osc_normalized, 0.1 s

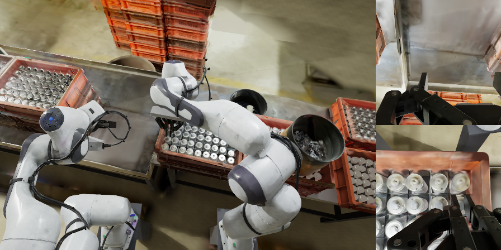R 349 64 327, -45 6 -89, 14 99 0, 13. L 347 352 388, 46 -1 -89, 1 100 -1, 88. Camera -84 -37 1192, 49 1 -87, 6 -100 1

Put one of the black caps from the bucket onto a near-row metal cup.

[-0.002, 0.004, -0.001, 0.000, 0.000, 0.000, 0.99, 0.000, 0.000, 0.000, 0.000, 0.000, 0.000, -1.00]
